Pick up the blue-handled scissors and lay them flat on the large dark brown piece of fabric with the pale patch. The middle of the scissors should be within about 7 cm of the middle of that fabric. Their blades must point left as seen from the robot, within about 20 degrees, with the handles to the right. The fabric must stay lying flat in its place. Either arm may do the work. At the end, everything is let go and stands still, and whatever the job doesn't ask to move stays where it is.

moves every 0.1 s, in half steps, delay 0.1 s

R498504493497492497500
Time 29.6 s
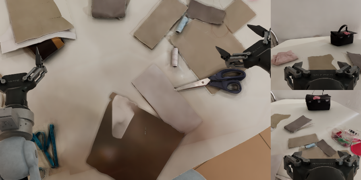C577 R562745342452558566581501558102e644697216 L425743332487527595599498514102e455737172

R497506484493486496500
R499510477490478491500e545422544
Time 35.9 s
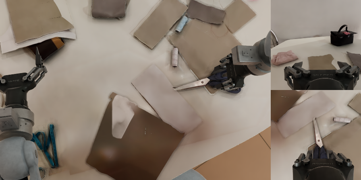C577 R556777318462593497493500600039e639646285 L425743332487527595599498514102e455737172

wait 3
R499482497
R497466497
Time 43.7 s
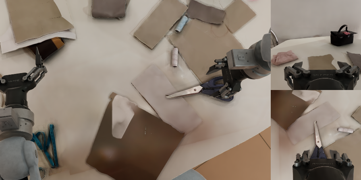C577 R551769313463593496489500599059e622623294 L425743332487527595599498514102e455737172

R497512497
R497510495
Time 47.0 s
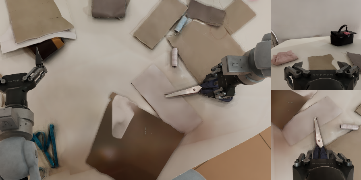C577 R550778312462593497492500600039e620630299 L425743332487527595599498514102e455737172

hold
R503494499
R503486499
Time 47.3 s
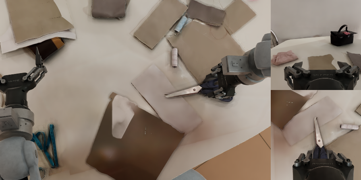C577 R550778312463593497492500600039e620629299 L425743332487527595599498514102e455737172

R496472501
R491464501
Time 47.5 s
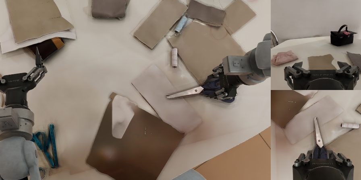C577 R551776311463593496492501600039e621628298 L425743332487527595599498514102e455737172

R491474503
R493488502
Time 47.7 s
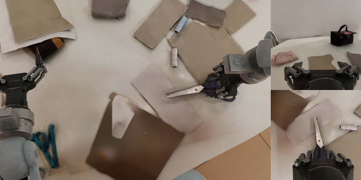C577 R550773311463593496492501600039e621626297 L425743332487527595599498514102e455737172

R495496503
R495496503
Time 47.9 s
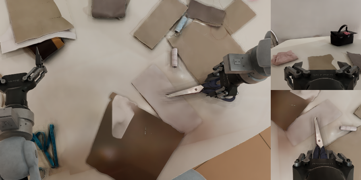C577 R550773311463593497492501600039e622626296 L425743332487527595599498514102e455737172

R495496503
R497496503
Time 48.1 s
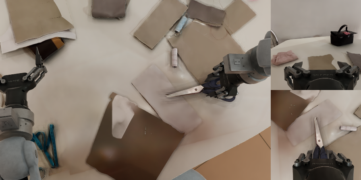C577 R550773311463593496492501600039e622626296 L425743332487527595599498514102e455737172

R497498503
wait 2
R488490492
R478480483
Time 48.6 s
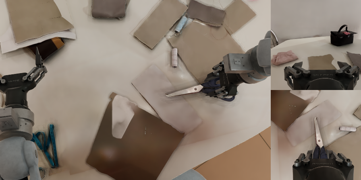C577 R550772311463593497492500600039e622626296 L425743332487527595599498514102e455737172

R460480466
R447486456501496503490
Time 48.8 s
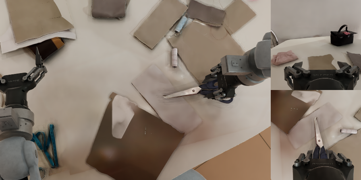C577 R548771310463593497493501600039e622625296 L425743332487527595599498514102e455737172

R455492456
R457498452
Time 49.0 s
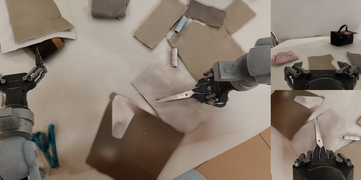C577 R542769306462592497492499600039e620625297 L425743332487527595599498514102e455737172

R451500451499496497490
R443498442498494499490
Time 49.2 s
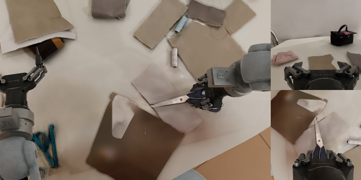C577 R538769302462593497492499600039e619625299 L425743332487527595599498514102e455737172

R464498463e489514515
R467500460e489518515
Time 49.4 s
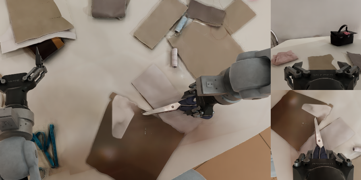C577 R533768297462593497490500600039e616627301 L425743332487527595599498514102e455737172

R455502456500498500490
R444500440497494501490
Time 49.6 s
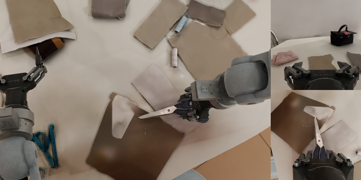C577 R531768296462593497491499600039e615628302 L425743332487527595599498514102e455737172

R464500461
R466502462500496500490
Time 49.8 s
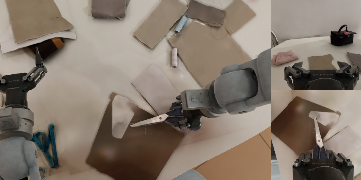C577 R525768290462592496489500599039e611630305 L425743332487527595599498514102e455737172

R455504458501496498490
R444504440498494499490
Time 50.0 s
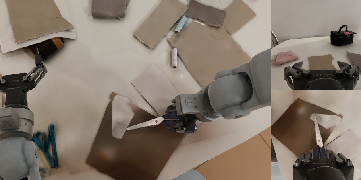C577 R522769288462593497489499599039e609631307 L425743332487527595599498514102e455737172

R465502464
R467506460497494501490
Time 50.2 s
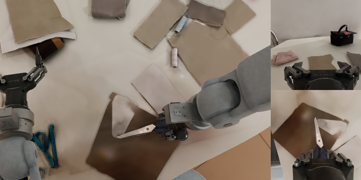C577 R516769283462593496488499599039e603634311 L425743332487527595599498514102e455737172

R455510456
R450510448e421526529
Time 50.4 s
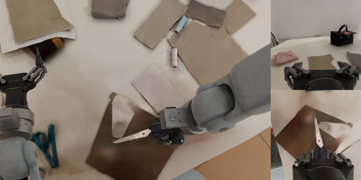C577 R512769279462592495486500599039e598637313 L425743332487527595599498514102e455737172

R466506462e437510520
R474510471500494500490
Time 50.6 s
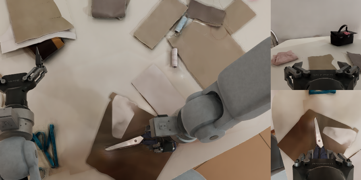C577 R508770274462592495486500599039e591639316 L425743332487527595599498514102e455737172

R476514476
R476516476
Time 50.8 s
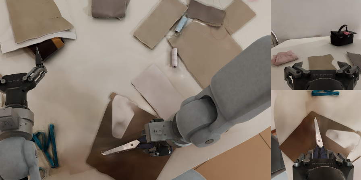C577 R505771272462592494485500599039e587640317 L425743332487527595599498514102e455737172

R481514479
R485510482
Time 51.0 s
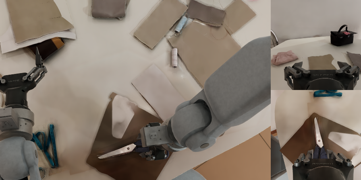C577 R503772270462592494484500599039e584643318 L425743332487527595599498514102e455737172

R489506488e471502505
R494510494e473500504
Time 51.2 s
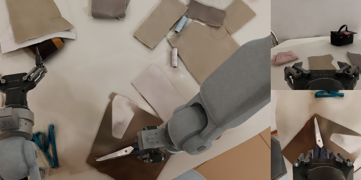C577 R502773268462592494484500599039e581644318 L425743332487527595599498514102e455737172

R497514497
R499516497
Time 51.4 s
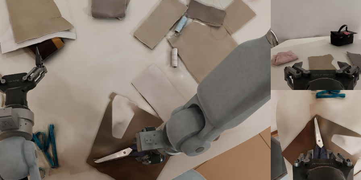C577 R501774268462592494484500599039e579644319 L425743332487527595599498514102e455737172

R497516495
R497512497
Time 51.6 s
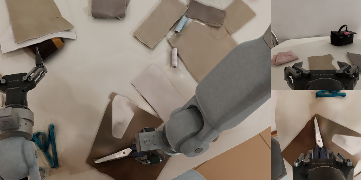C577 R501775268462592494484500599039e578645319 L425743332487527595599498514102e455737172

R499508497
R501504498
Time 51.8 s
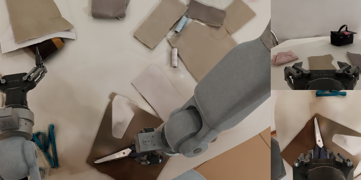C577 R500776267462592494484500599039e577646319 L425743332487527595599498514102e455737172

hold
hold
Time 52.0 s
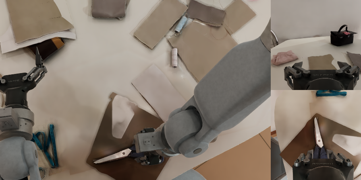C577 R500776267462592494484500599039e577646319 L425743332487527595599498514102e455737172

R501502498500500500515
R501502498500500500515
R501500498500500500513
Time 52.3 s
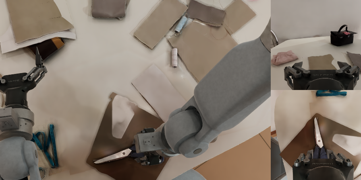C577 R500777267462592494484500599044e577646319 L425743332487527595599498514102e455737172

R500500500501500498505
hold
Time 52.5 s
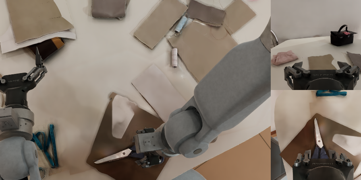C577 R500777267462592494484500599052e577647319 L425743332487527595599498514102e455737172

hold
hold
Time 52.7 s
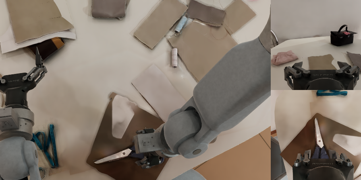C577 R500777267463593494484500599053e577646319 L425743332487527595599498514102e455737172

hold
R500478500500500500518
R500458500500500500518
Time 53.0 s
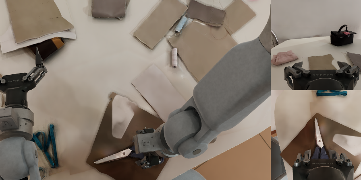C577 R500777267463593494484500599053e577646319 L425743332487527595599498514102e455737172

R497428501499500502540
R500412500499500502534
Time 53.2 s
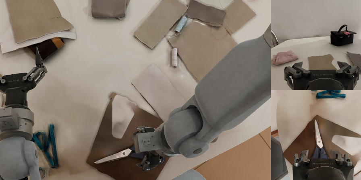C577 R501771267463593494484500599073e579642318 L425743332487527595599498514102e455737172

R497420501501498503523
R498436499502498501507e507432479
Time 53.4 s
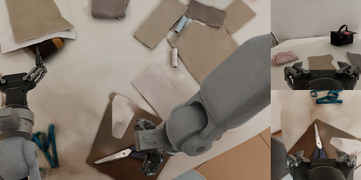C577 R501763267463593494484500599097e582635317 L425743332487527595599498514102e455737172

R498466499e495456488
R498488499
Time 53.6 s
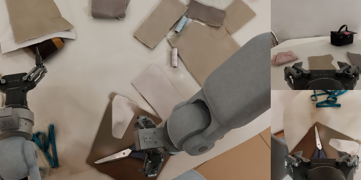C577 R500758267463593494484500599101e583630315 L425743332487527595599498514102e455737172

hold
hold
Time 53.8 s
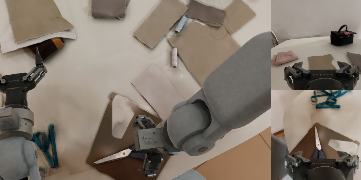C577 R500757267463593494484500599101e583628315 L425743332487527595599498514102e455737172

hold
hold
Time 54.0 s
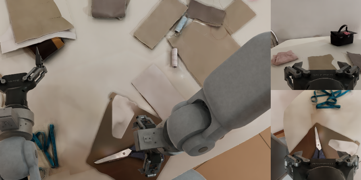C577 R500757267463593494484500599101e583628315 L425743332487527595599498514102e455737172

hold
hold
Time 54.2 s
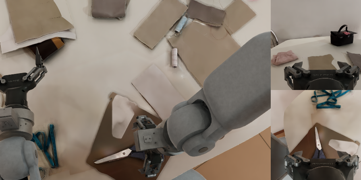C577 R500757267463593494484500599101e583628315 L425743332487527595599498514102e455737172

hold
hold
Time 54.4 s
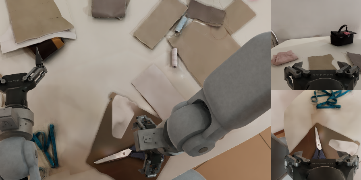C577 R500757267463593494484500599101e583628315 L425743332487527595599498514102e455737172

hold
hold
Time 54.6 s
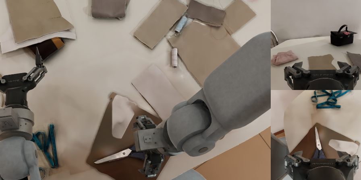C577 R500757267463593494484500599101e583628315 L425743332487527595599498514102e455737172

hold
hold
